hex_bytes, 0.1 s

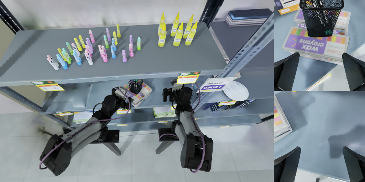R 217 790 474, -27 39 88, 96 0 29, 86. L -72 773 427, 51 27 81, 85 0 -53, 86. Camera 880, 0 85 52, 100 1 0

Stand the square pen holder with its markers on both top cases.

8008008008008008000027FA7FE7FF8007F7800000
